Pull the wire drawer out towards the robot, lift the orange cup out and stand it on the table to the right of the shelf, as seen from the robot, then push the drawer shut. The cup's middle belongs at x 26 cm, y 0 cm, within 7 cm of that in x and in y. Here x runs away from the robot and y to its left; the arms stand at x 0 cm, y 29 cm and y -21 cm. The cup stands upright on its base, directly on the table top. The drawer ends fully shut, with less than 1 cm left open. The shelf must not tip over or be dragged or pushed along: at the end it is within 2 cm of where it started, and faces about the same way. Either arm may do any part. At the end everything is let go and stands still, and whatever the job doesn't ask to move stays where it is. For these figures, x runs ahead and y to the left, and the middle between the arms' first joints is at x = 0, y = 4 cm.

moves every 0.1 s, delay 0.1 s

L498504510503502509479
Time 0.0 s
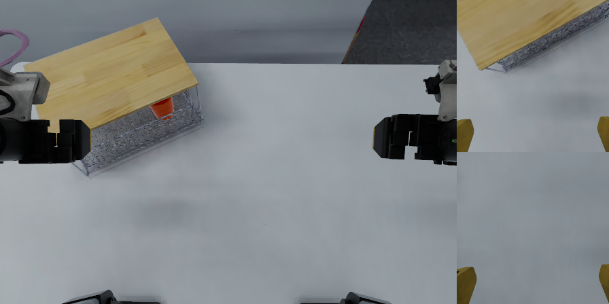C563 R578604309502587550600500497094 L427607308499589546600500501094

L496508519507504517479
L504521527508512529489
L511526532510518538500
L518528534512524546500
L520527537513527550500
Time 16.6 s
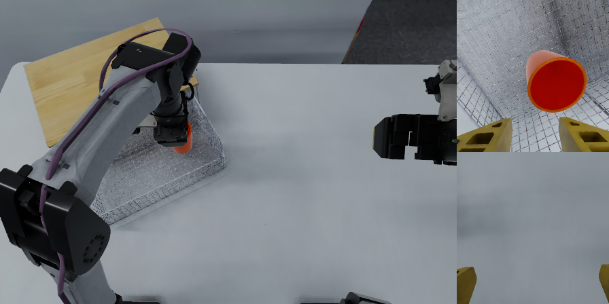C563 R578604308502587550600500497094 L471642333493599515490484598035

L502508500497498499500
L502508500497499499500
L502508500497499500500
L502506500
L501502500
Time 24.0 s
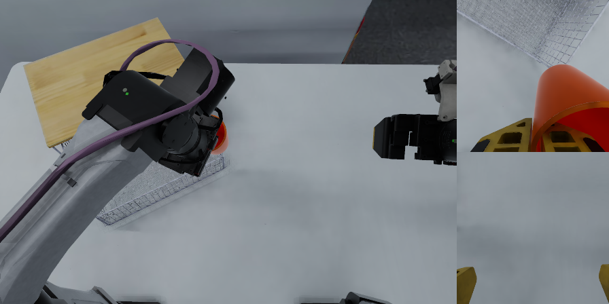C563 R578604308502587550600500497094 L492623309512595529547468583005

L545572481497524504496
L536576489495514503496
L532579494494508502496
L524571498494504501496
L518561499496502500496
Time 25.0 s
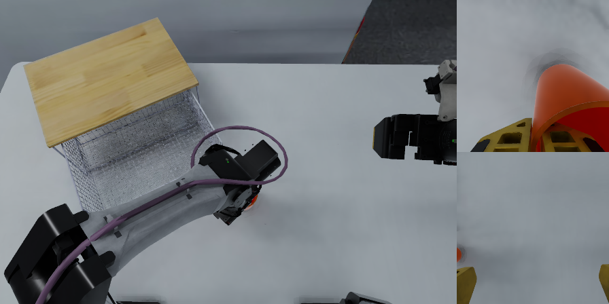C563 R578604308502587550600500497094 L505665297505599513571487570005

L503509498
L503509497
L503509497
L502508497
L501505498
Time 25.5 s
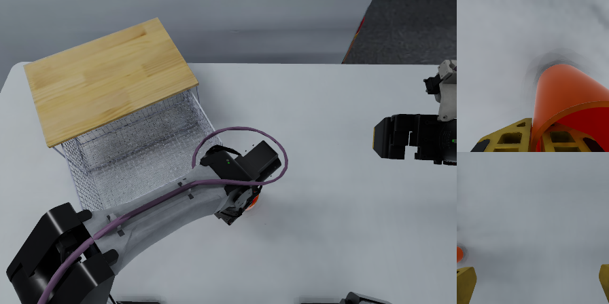C563 R578604308502587550600500497094 L506667297506599513571487570005

L501502499
hold
hold
L500500500500500500524
L500500500500500500524
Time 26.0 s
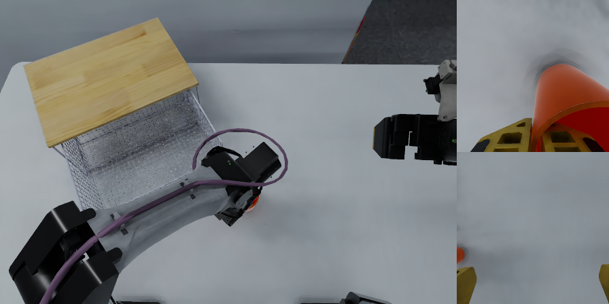C563 R578604308502587550600500497094 L506667297506599512570487570007

L500500500500500501517
hold
L495489496498501503500
L490478493497501504500
L492464496498504504500
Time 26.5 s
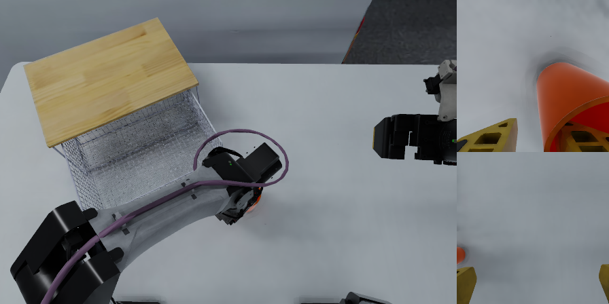C563 R578604308502587550600500497094 L506667296505599511571489570027

L495455499500508502500
L493462501502520503500
L488473500503531505500
L476485497503546509500
L469491498504558512500
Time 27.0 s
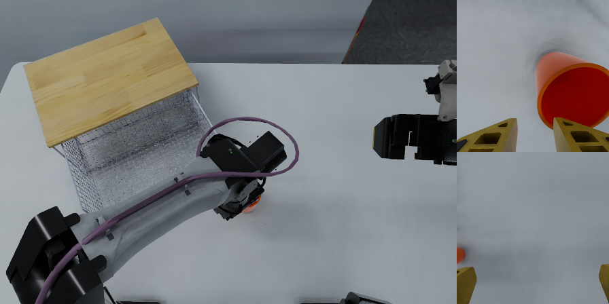C563 R578604308502587550600500497094 L505658296503599509583492555027

L462497499504565515500
L458501501505568516500
L459505503505569517500
L462506505505569516500
L465507508506567515500
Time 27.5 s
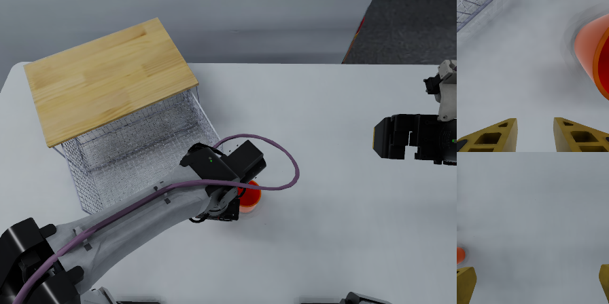C563 R578604308502587550600500497094 L491662293493599509598508483027

L467509509506564513500
L469509509506555511500
L472508510506546509500
L475505516508532506500
L476503521509521504500
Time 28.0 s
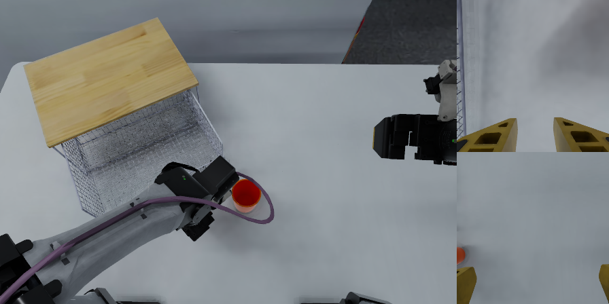C563 R578604308502587550600500497094 L477669291487598515564520426027

L477500535512512504500
L477497545515507504500
L477494554518504505500
L476495557518503506500
L473496562519503508500
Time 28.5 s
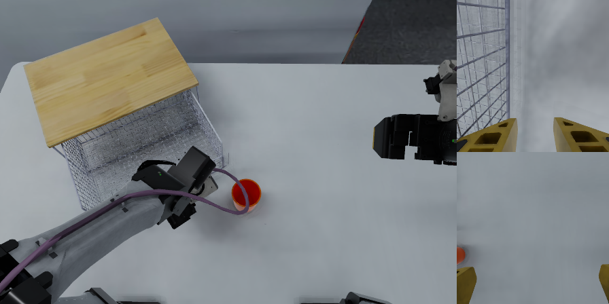C563 R578604308502587550600500497094 L467671302484595526554531421027

L470495569521502509500
L469493572523502509500
L469490574524501509500
L469489572523501509500
L468489571522500509500
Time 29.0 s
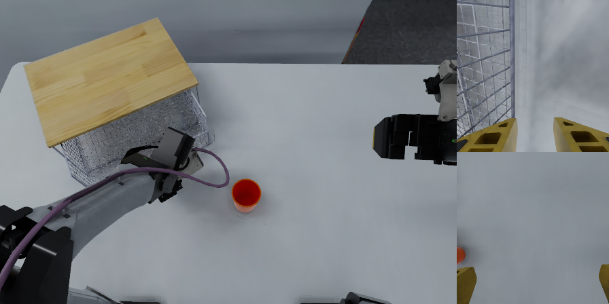C563 R578604308502587550600500497094 L456674322476588541549548427027

L472488562519500507500
L476486555516500506500
L482484544513499504500
L486484536510498502500
L490484528509498501500
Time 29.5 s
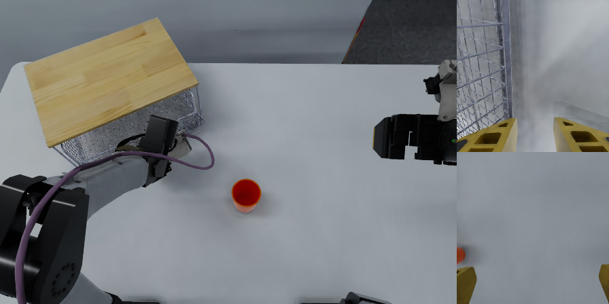C563 R578604308502587550600500497094 L447677336470582549545558431027

L493484523509498500500
L495484520509499500500
L495484519509499500500
L495484519509498500500
L495484519509498500500
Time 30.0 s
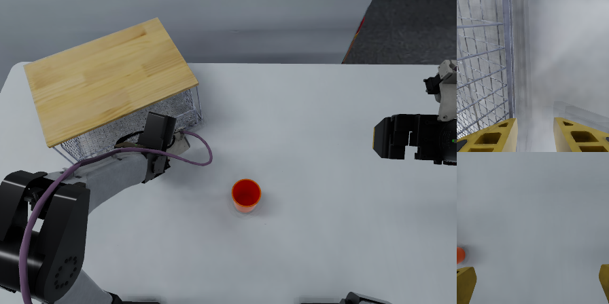C563 R578604308502587550600500497094 L446677337469581549544558432027

L496485517508498500500
L498487514507499500500
L499491509504499500500
L499496504
L500498501
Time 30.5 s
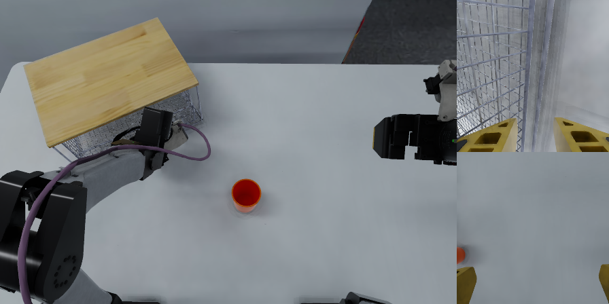C563 R578604308502587550600500497094 L445673342469578554545563436027

hold
L500498501
hold
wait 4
L504500485499498500500
L507501471498497501500
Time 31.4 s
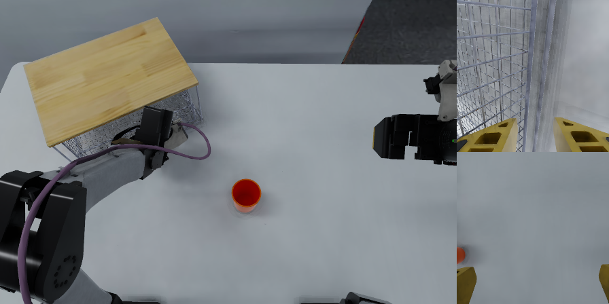C563 R578604308502587550600500497094 L445673342469578554545563437027

L514492457498497501500
L520486443496499501500
L521486450495501500500
L517491461495502500500
L506504470493501501500
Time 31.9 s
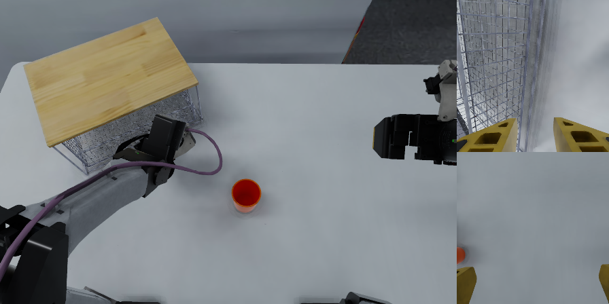C563 R578604308502587550600500497094 L453663334469574560546567442027

L500513475492501502500
L498514478492500502500
L499514479492501501500
L499514479492501501500
L500514480493502501500
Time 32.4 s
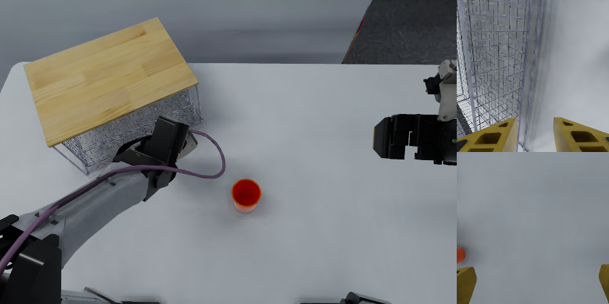C563 R578604308502587550600500497094 L453662332468574559547566442027

L500512483494502501500
L501507489496501500500
L502503495
L502501499
hold
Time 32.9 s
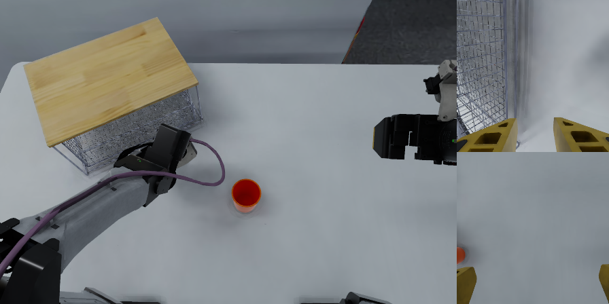C563 R578604308502587550600500497094 L453665327467577555545564438027

hold
hold
hold
hold
hold
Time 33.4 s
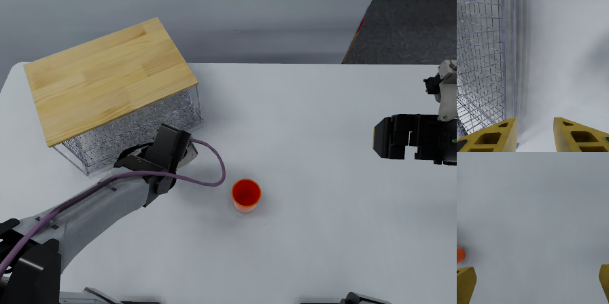C563 R578604308502587550600500497094 L453665327468577555546563437027

hold
hold
hold
hold
hold
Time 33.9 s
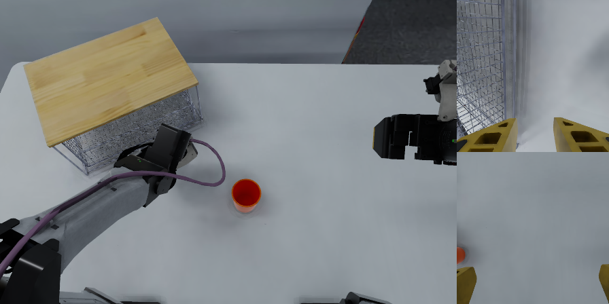C563 R578604308502587550600500497094 L453665327468577555546563437027

hold
hold
hold
hold
hold
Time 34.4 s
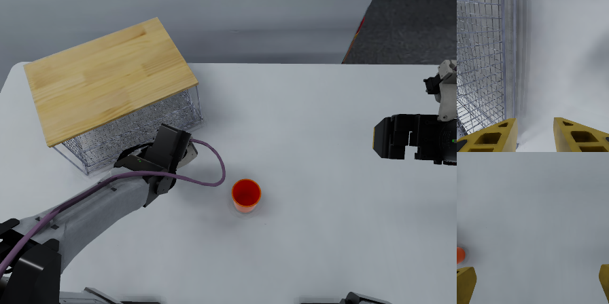C563 R578604308502587550600500497094 L453665327468577555546563437027

done
